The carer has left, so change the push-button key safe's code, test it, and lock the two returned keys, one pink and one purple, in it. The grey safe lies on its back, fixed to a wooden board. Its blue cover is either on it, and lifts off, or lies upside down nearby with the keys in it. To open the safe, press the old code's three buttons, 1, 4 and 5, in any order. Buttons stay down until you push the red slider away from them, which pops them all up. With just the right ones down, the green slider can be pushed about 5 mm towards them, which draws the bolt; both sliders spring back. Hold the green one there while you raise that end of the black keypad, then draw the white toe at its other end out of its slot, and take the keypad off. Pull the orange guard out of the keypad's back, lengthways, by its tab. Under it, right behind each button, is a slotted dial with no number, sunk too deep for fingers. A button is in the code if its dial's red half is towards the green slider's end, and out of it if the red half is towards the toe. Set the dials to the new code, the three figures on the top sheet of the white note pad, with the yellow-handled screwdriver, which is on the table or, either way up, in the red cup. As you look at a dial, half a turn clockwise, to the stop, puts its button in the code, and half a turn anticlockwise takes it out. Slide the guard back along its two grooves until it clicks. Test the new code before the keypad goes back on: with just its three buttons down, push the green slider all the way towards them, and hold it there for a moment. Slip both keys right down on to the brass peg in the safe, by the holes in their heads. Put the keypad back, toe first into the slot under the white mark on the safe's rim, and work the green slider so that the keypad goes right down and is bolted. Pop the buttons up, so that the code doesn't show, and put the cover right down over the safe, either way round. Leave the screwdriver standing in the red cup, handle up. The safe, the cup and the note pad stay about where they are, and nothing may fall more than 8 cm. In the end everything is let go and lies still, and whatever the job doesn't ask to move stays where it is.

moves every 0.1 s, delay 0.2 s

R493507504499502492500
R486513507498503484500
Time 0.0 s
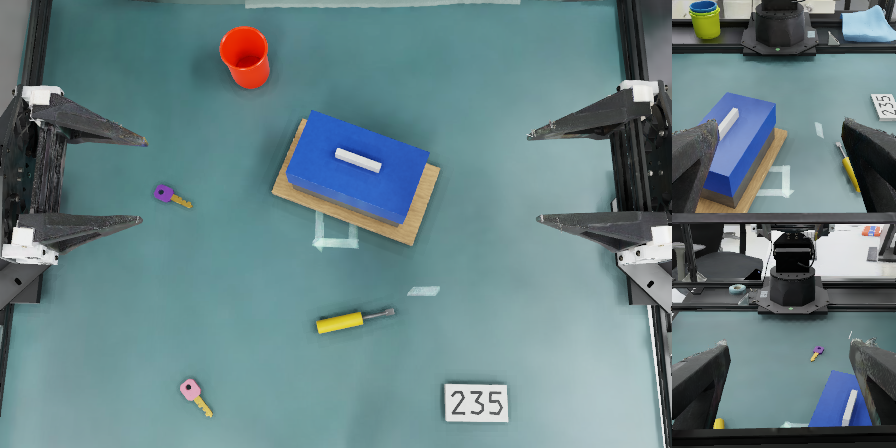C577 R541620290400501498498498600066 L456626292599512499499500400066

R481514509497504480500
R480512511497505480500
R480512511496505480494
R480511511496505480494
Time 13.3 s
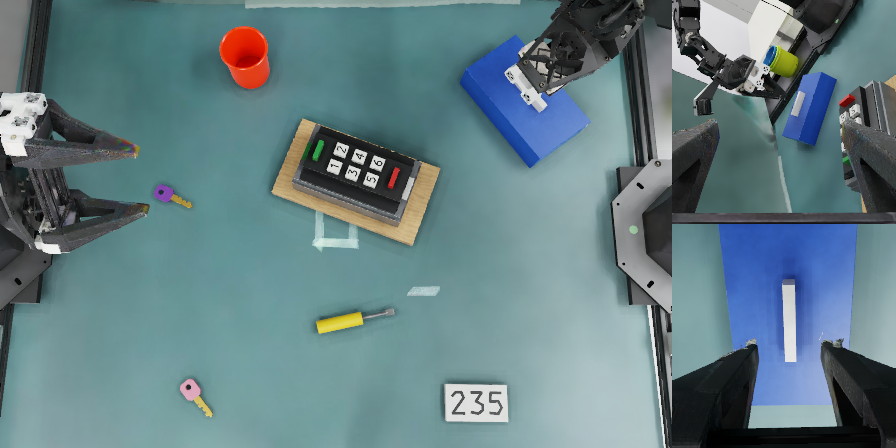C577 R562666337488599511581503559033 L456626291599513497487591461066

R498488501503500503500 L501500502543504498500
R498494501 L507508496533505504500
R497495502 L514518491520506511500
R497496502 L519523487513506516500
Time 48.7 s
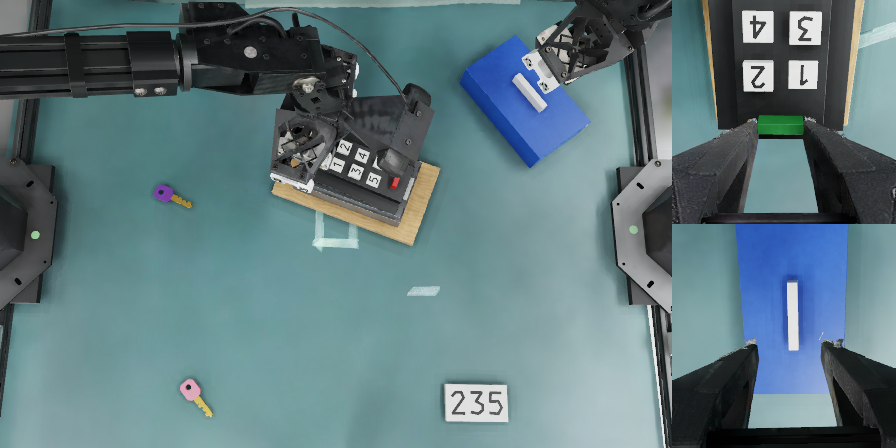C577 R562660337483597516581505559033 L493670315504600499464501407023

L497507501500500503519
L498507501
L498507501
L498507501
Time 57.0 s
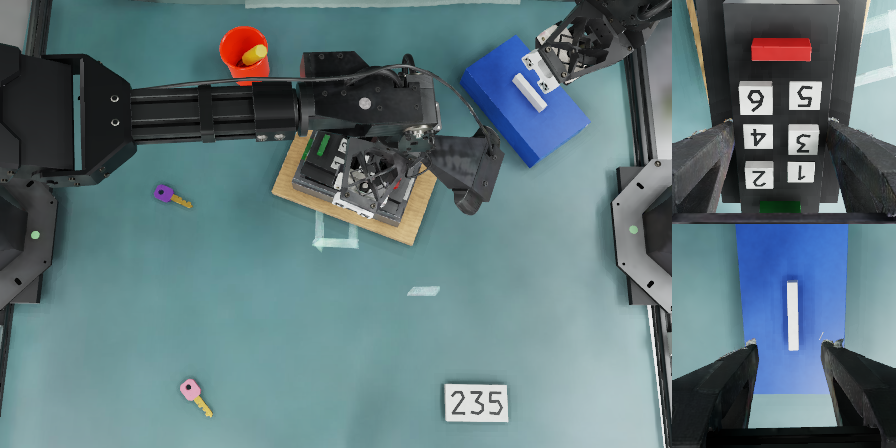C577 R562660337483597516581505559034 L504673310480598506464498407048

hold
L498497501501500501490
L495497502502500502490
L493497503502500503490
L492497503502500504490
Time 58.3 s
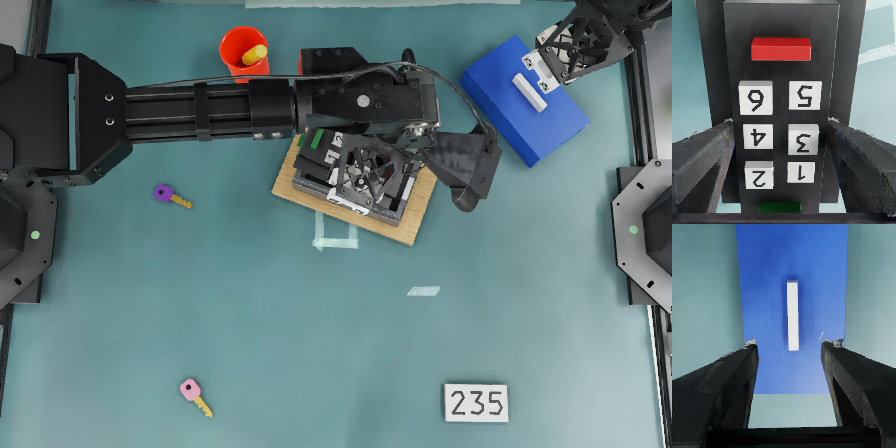C577 R562660337483597516581505559034 L502667311479597508465500406048

L498490501
L499490501
L500490501
L500490501
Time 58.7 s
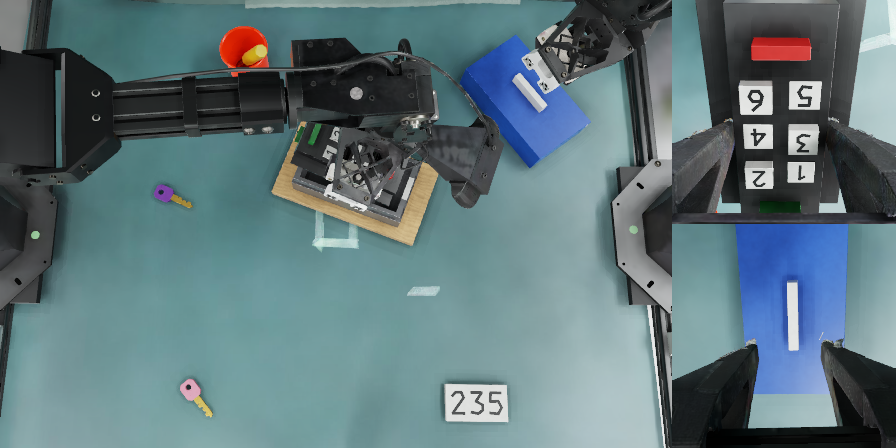C577 R562660337483597516581505559034 L502665311479597508465501406048

L500492501
L500495501
L500497500
hold
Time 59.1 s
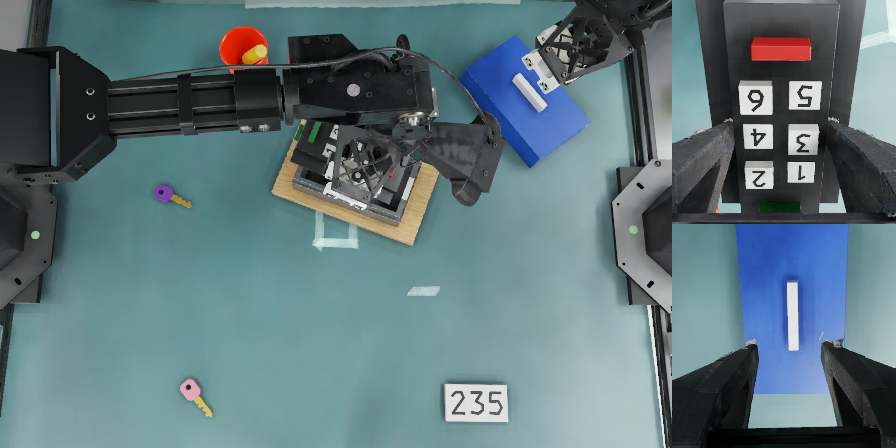C577 R562660337483597516581505559034 L502664311481598509465501406048

hold
hold
L495494501493502499490
L489487502485503498490
L485485505479503497490
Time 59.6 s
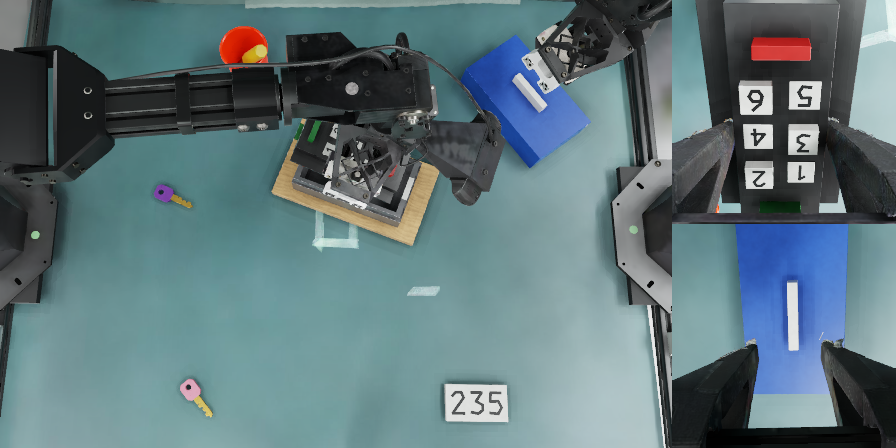C577 R562660337483597516581505559034 L502663311481598508464500407048

L483485509478502497490
R499497485502498497500 L484489508480501497490
R498495470504497494500 L486492504483501497490
R497492459505495492500 L488493500484502497490
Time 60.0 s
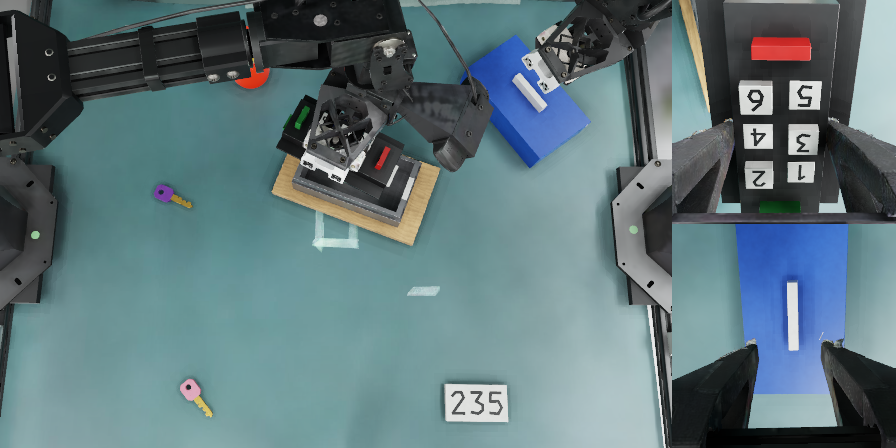C577 R562660337483597516581504558034 L498656312486598487458482411048

R499495471504496494500 L492497499489501499490
R501495473506496494500 L492497501489501498490
R501495470509495494500 L491496501487501497490
R499494462511492494500 L489493502485501496490
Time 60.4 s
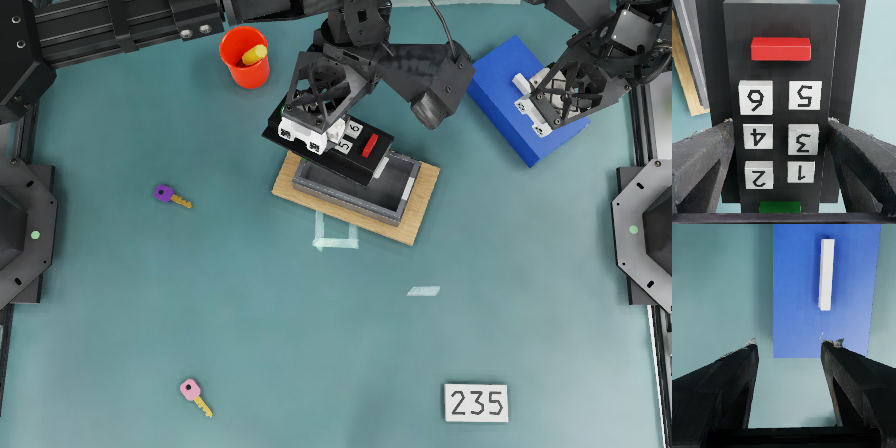C577 R560657325490597521579495561034 L495652313491595471455470416048

R499493460513490496500 L489492503484501495490
R499493462515490498500 L490493501483502494490
R500494470513491499500 L493495500485501495490
R500494471514490500500 L501498496484503494490
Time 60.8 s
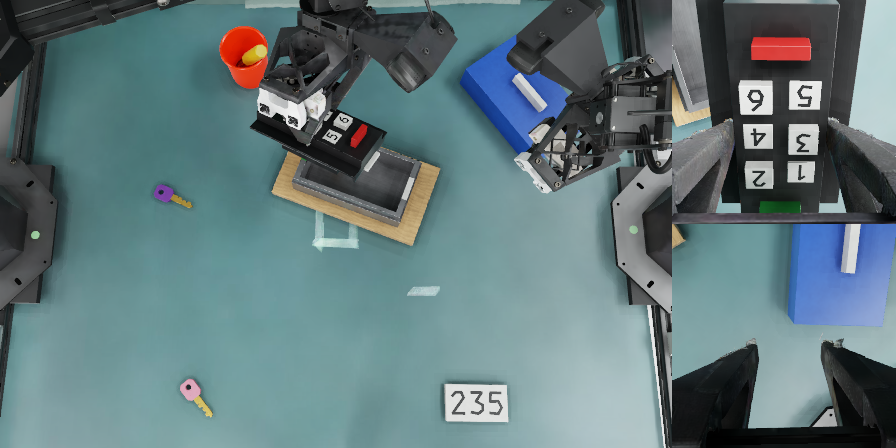C577 R559655312491594532574485566034 L492649313496591458450462422048

R500493470516491503500 L509500493483505492490
R500495477513492502500 L509504493486504494490
R498496476514491504500 L513507493486504493490
R498495476516492506500 L517508493483505492490
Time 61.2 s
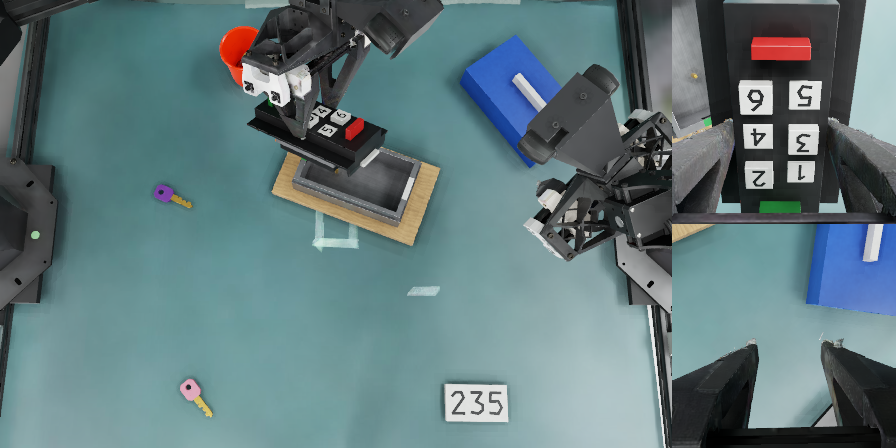C577 R557652298483587545565475572034 L493645312503582443441456432048

R497494468518489509500 L521508492481506490490
R497493467518489511500 L521508492480506489490
R495493472518492513500 L521508493480506488490
R493494475517495514500 L521507493480506487490
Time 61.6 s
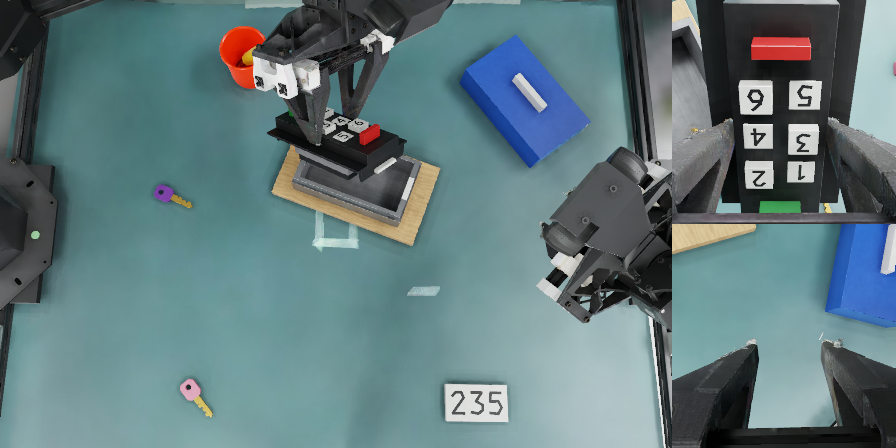C577 R556650289471578556562471573034 L498644309508572431431454444048

R486497485517502513500 L521507493480505487490
R480499493517507512500 L521506493480505487490
R475500499517511512500 L521506494481504486490
R473500500516512513500 L521506494481504486490
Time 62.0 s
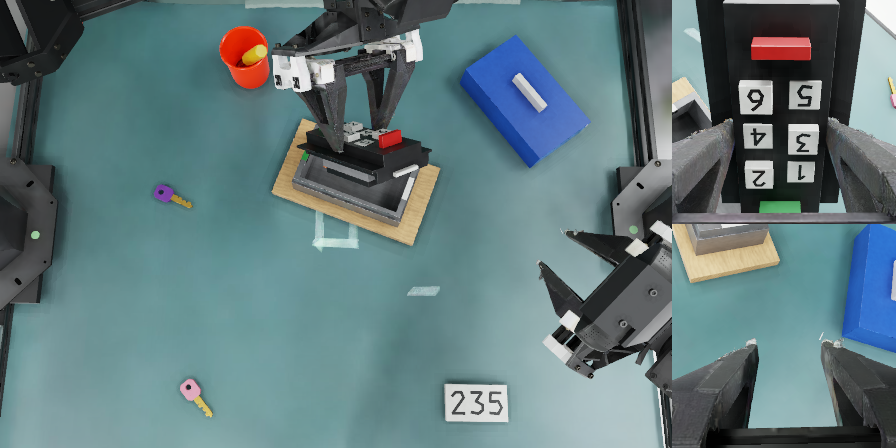C577 R553650280459559570566466567034 L506644305513553416418458461048

R472500500515511515500 L521505493481503486490
R472500500514510517500 L521505493481503485490
R472500499514509518500 L520504493481502484490
R473499500513508519500 L520504492482502484490
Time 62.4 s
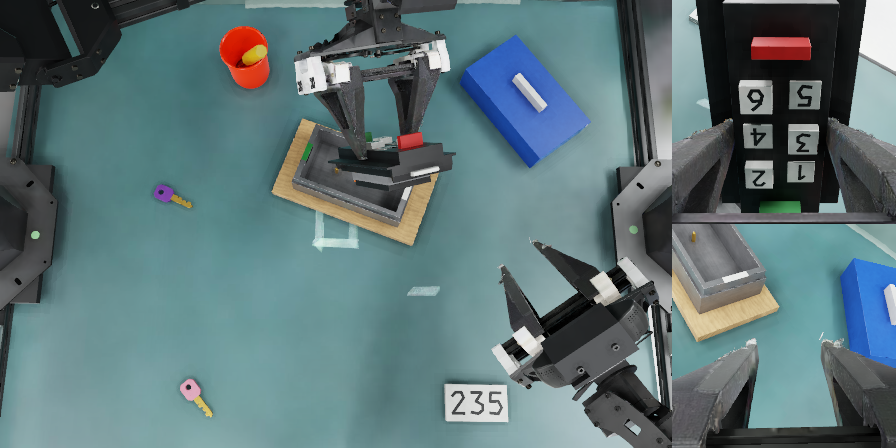C577 R545651278461542582578467554034 L512643303516537408410468471048

R473499500512507520505 L520504492482502484490
R473499500511506520505 L520504491482503484490
R473499499510505521500 L519504490483503483490
R473498499510504522500 L519504490484502482490
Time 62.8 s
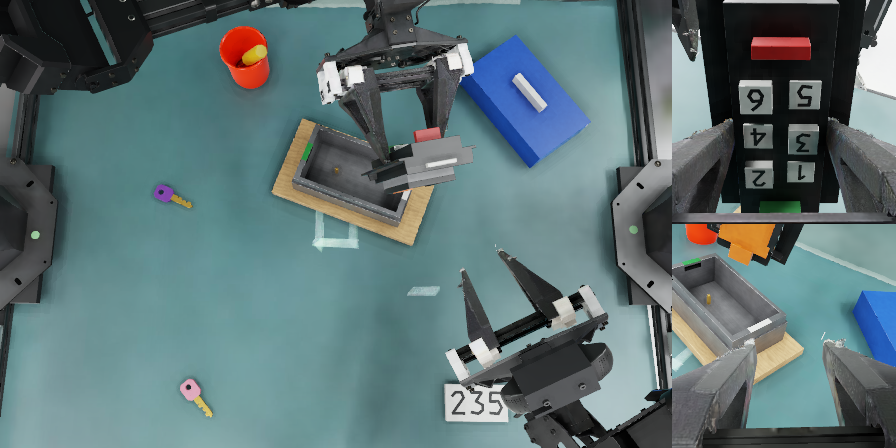C577 R535653277463521590588479542037 L518642301520517403404484478048

R477497505508504518500 L513504493488501489490
R483496511506505514500 L507506496492500496490
R489495511504504509500 L503506499495500500490
R495495512502504505500 L502507501496500501490
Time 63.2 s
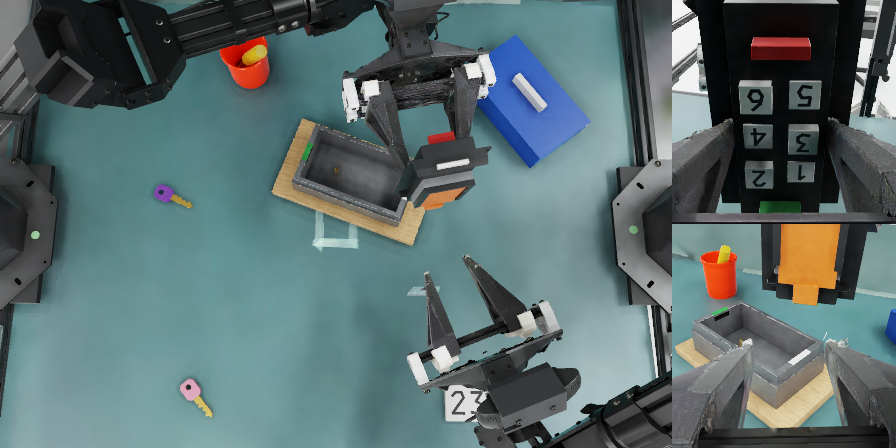C577 R527654277465505593593496536038 L524641298519501402402499481048

R498494511501504503500 L502507501496500501490
R498494512501504502500 L502508501496500501490
R499494512501504502500 L501506500
R499494512501503502500 L501503500
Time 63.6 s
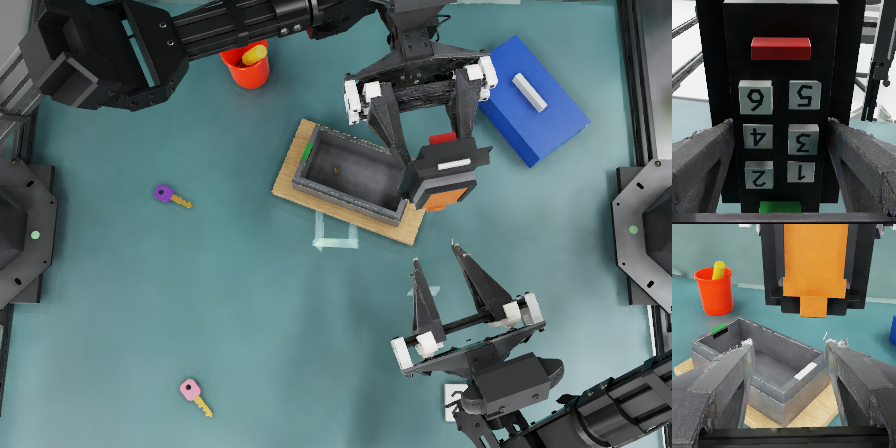C577 R524654281469502595595499531038 L524642298519498402402499481048

R499494511501503502500
R500494511501503502500
R500494508501502502500
R500494505
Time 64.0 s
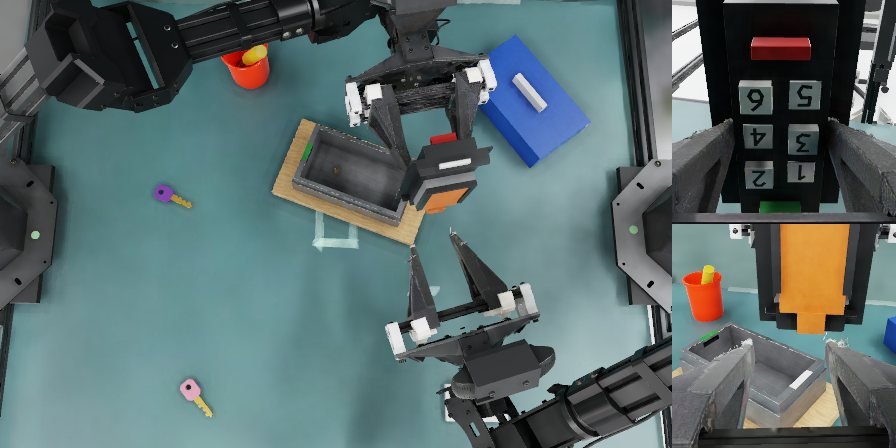C577 R524654284472502596596499528038 L524643298519497402402498481048

R500494503
R500494502
R500494503
R500494502
R501495502
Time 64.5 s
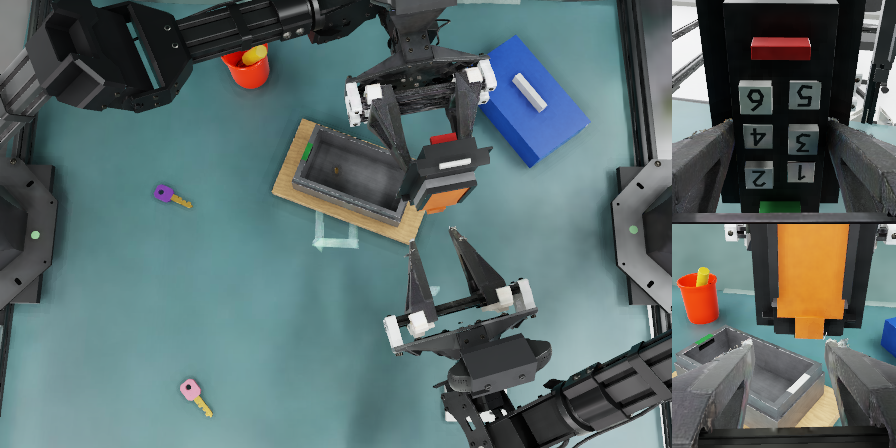C577 R524654285473501596596499527038 L524643298519497402402498481048

R501496502
R501497502
R501497501
R501497501
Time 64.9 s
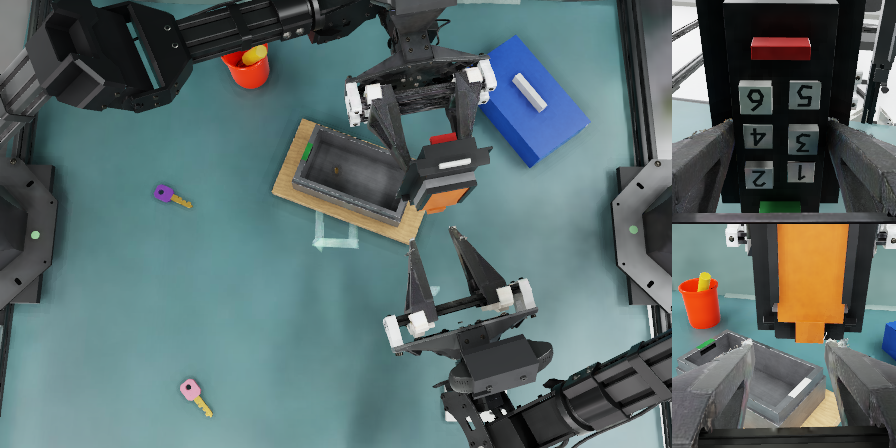C577 R524654285473500596596500527038 L524643298519497402402499481048

hold
hold
hold
hold
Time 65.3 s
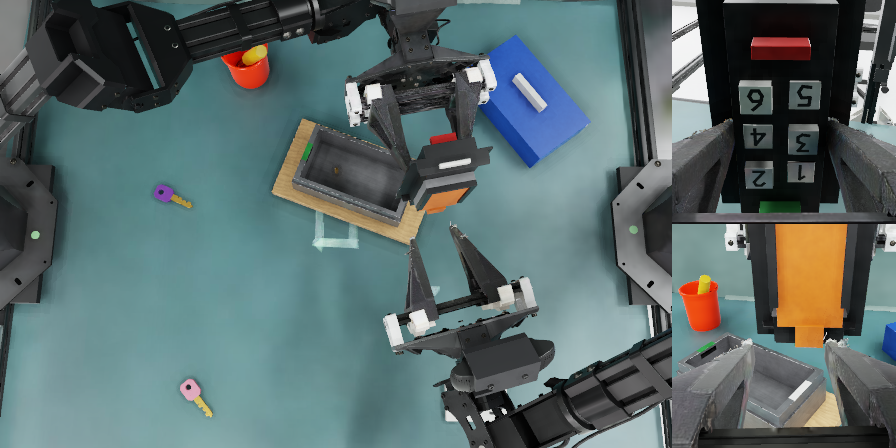C577 R524653285473500596596501527038 L524643298519497402402499481048

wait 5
R500501504499502500500
R501502507499503499500
R501503510499504499500
R501504511498505499500
R501505510498504499495
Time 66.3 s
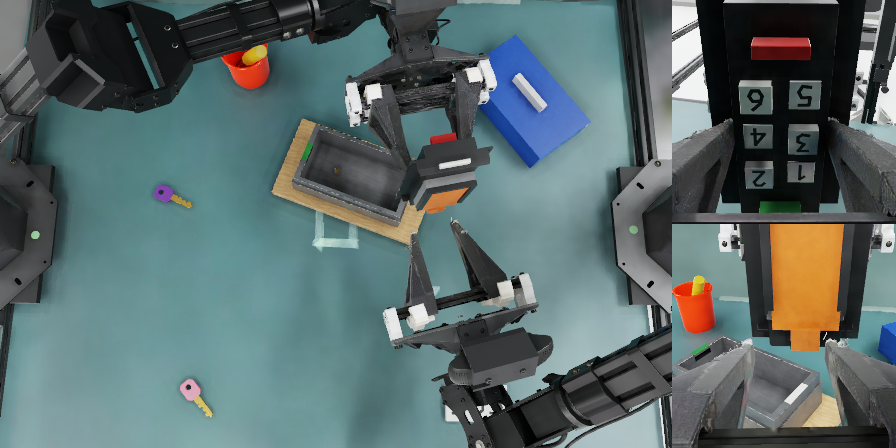C577 R524653287476501597597500524038 L524643298519497402402499481048

R501504509498504499495
R501504506498503499500
R501503506498503499500
R501503507499503499500
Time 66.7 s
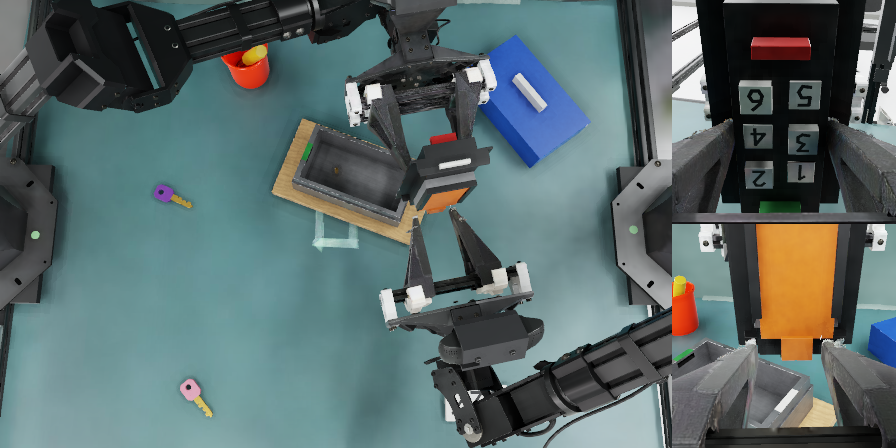C577 R525654291481503598598500519034 L524643298519497402402499481048

R500503506499503499500
R500502504
R500502501
R500502499
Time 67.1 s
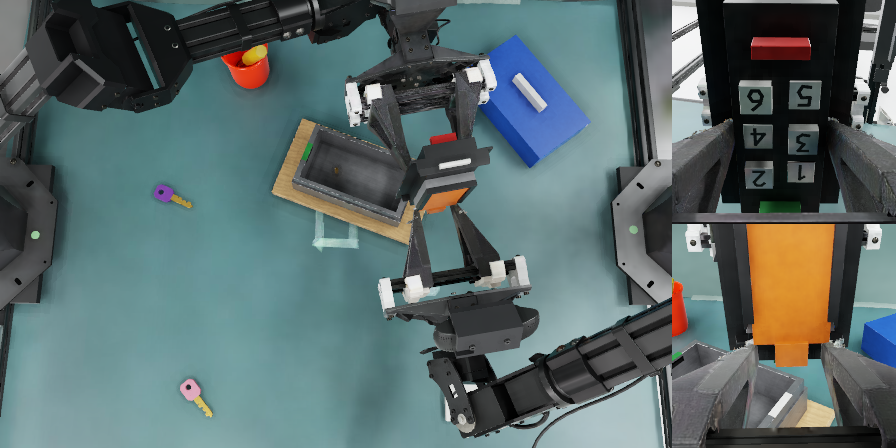C577 R525655293484503599599499516034 L524643298519497402402499481048

R499502499
R499502499
R500502499
R500502499
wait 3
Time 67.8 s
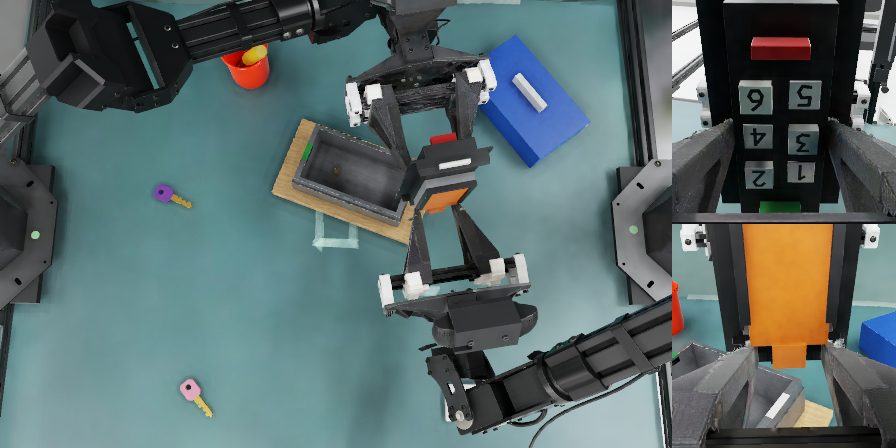C577 R525655294485504599599499515034 L524643298519497402402499481048

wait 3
R499500499500500500466
R499500499500500500466
R499500499500500500480
R500501499500500500484
R500501499500500500484
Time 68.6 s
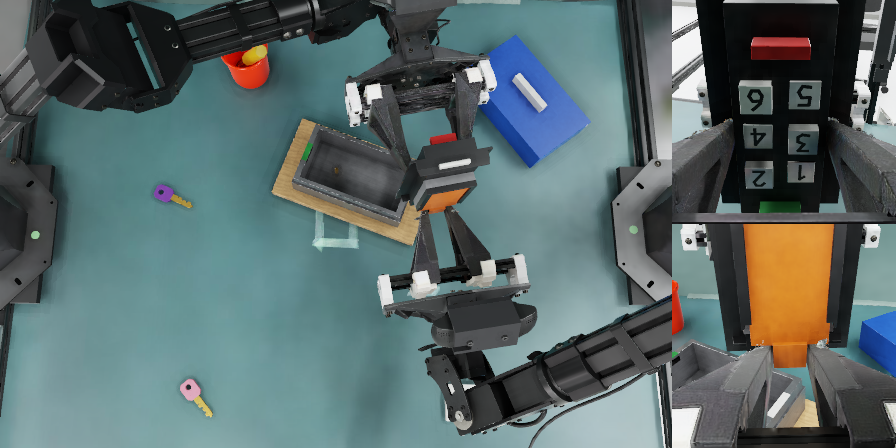C577 R525655294485504599599499515017 L524643298519497402402499481048

R500500499500500500484
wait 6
R500504500
R500507500
R500510500
R500511501
R500515501
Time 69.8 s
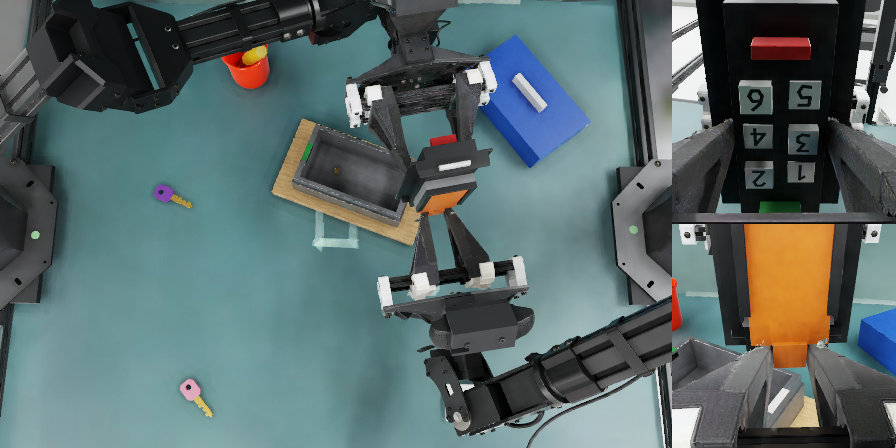C577 R525657293485504599599498515017 L524643297518497402402499482048

R500519501
R500522502
R500523502
R500522502
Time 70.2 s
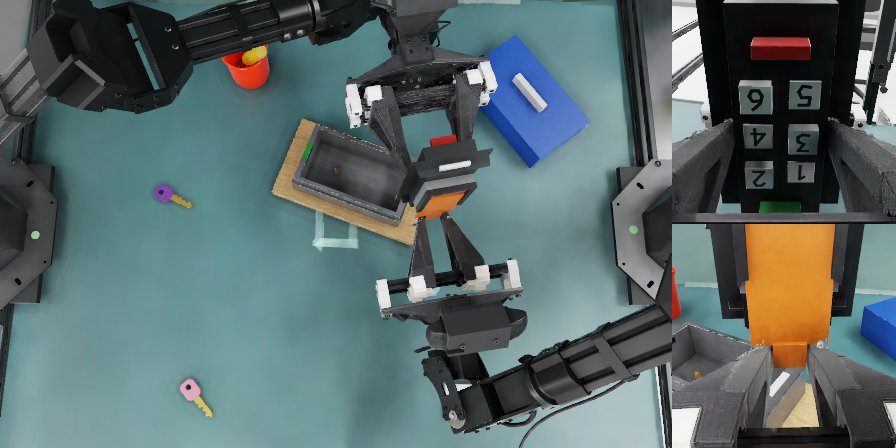C577 R525663293485504599599498515017 L524643297518497402402499482048

R500519502
R500516502
R500510502
R500507502
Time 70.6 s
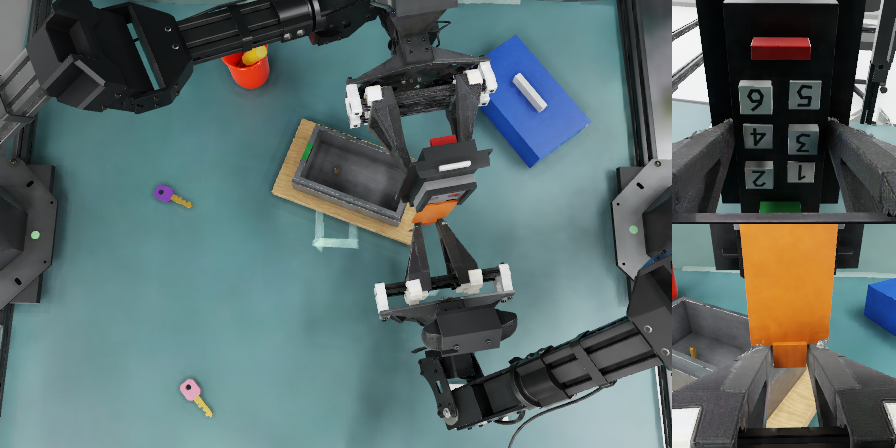C577 R525669293484504599599498516017 L524643297518497402402499482048

R501508503
R501509503
R501509503
R501509502
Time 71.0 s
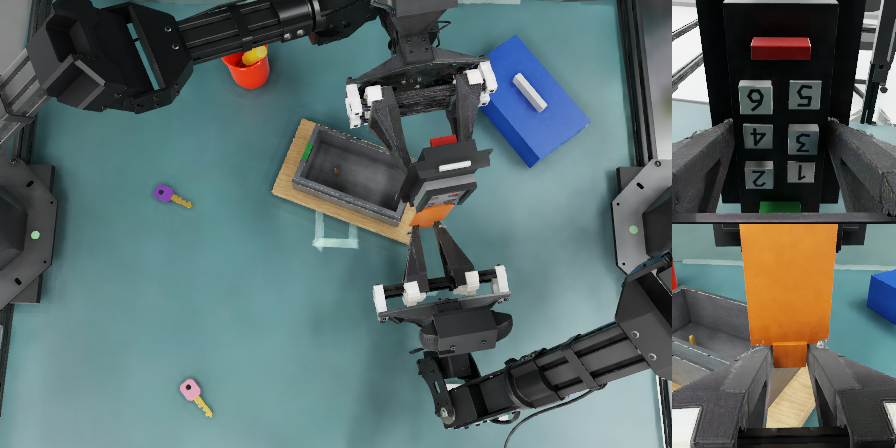C577 R525672293484504599599498516017 L524643297518497402402499482048

R501507503
R501504503
R501502502
R501501503
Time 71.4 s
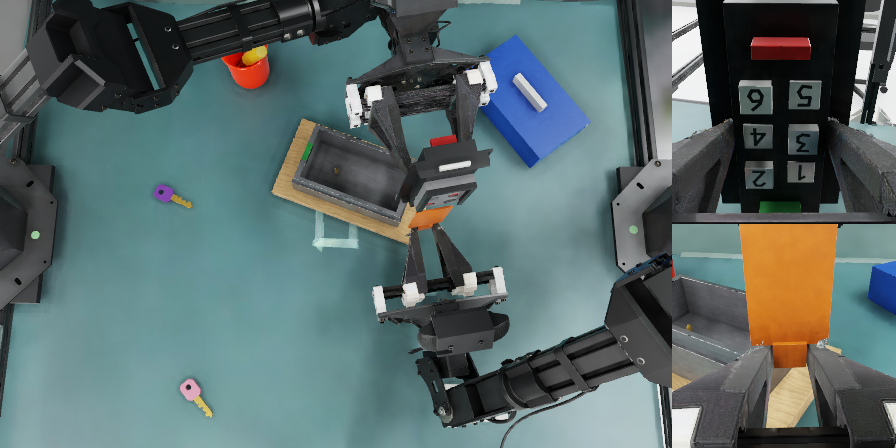C577 R525675293484504599599498516017 L524643297518497402402499482048

R500500502
R500500502
R501500502
hold
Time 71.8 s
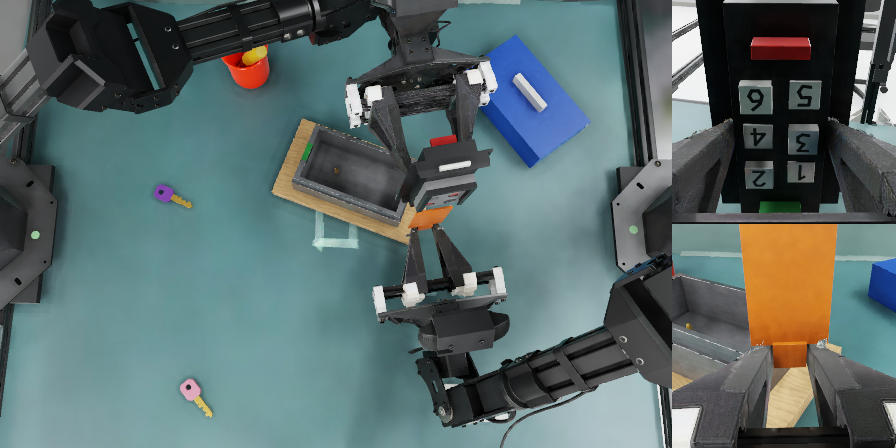C577 R525675293484504599599499516017 L524643297518497402402499482048

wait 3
R500497487499495500490
R501496474499491500490
R503496476496493498490 L485499497
R505495483493497496490 L470499496
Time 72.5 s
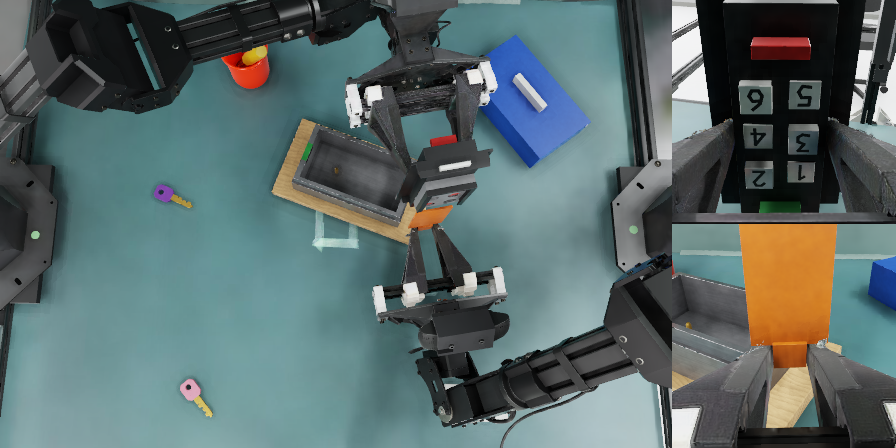C577 R525675292483505598599499517017 L524643297518497402402499482048

R506496493491502495490 L459492495
R504496497493502496490 L468487497
R505497499492503496490 L467489495
R505497500490503495490 L462492491
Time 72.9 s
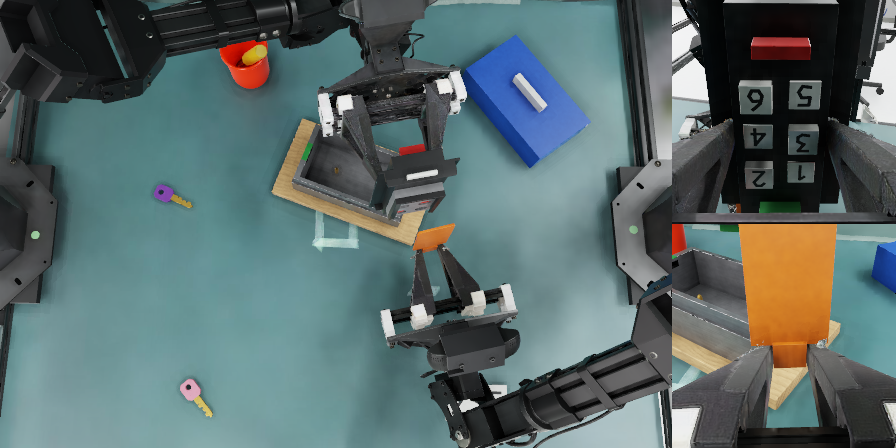C577 R526675286480513597598496520017 L516644296519497402402498481048

R506498501488504494490 L457492488
R504497502492503496490 L468493491
R505498502492504496490 L469494489500502501490
R506498501490504495490 L465495485
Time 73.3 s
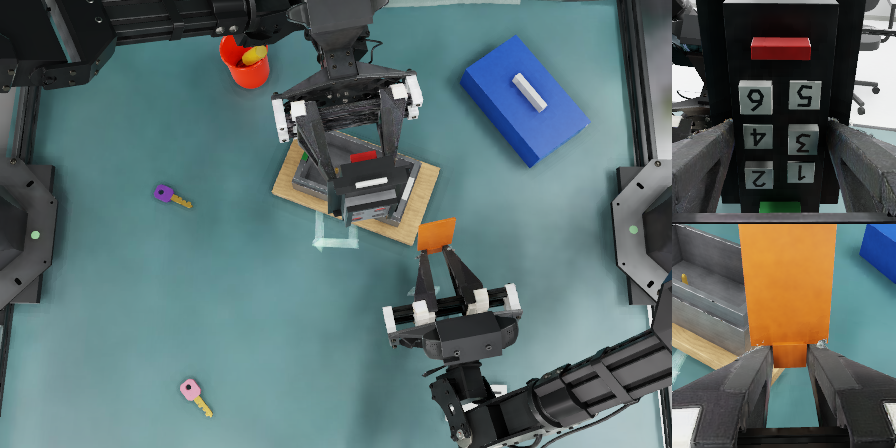C577 R528675286486526596598491517017 L503642293519497402402499481048

R506498501487504495490 L459495481500503500490
R504497500491502497490 L469495486
R504498501491502497490 L469496485
R506498502489503495490 L465497482500503501490
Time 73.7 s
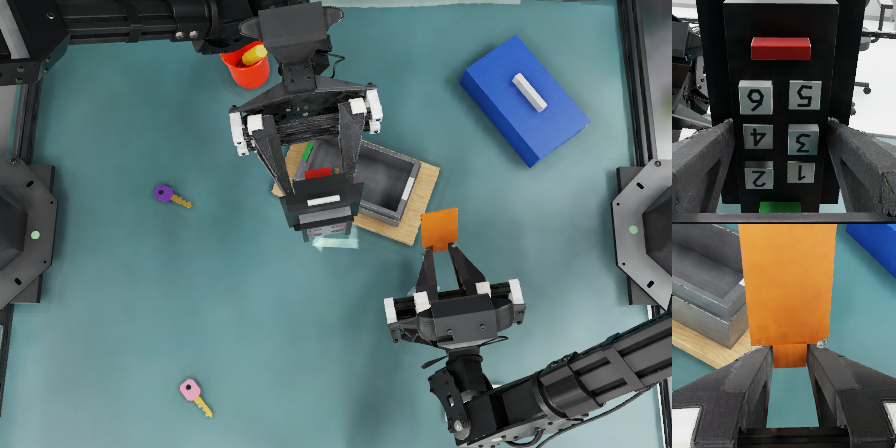C577 R530676287492536593598487514017 L494641289518497402402499482048

R507498501487503495490 L460497479501503500490
R505498502491503497490 L469498483
R505499501490502497490 L469499482500503501490
R506499501489502496490 L464500480500503502490
